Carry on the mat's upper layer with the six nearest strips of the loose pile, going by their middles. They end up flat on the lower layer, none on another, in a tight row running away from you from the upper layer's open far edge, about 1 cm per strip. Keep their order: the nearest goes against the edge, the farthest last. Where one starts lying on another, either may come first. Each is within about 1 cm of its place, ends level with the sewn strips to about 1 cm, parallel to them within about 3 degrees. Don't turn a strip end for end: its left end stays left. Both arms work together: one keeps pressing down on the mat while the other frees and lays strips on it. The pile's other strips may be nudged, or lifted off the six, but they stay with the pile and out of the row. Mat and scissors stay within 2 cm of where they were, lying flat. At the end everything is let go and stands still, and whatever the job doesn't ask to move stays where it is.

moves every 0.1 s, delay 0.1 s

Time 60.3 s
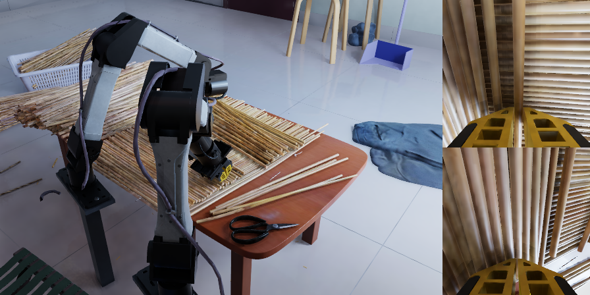C532 R502656470537587534564450559000 L478663517495600491575509565006

R491511496497498504500
R491511496497498504500
R491511496497498504500
R491511496497498504500
R491511496497498504500 L500500500500501500514
R491511496497498504500 L500500500500501500511
R491511496497498504500 L501500500500501500505
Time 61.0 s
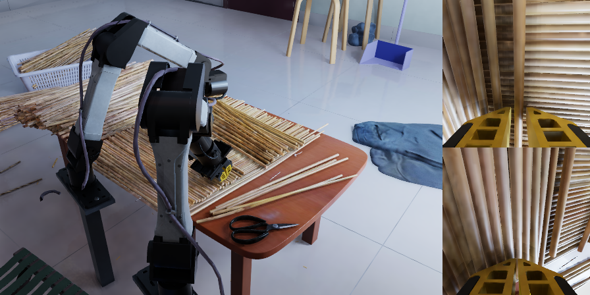C532 R502656470537587534564450559000 L478663517495600491575509565015

R491511496497498504500
R491511496497498504500 L505490503501501499500
R491511496497498504500 L509479506
R491511496497498504500 L521466512504502495500
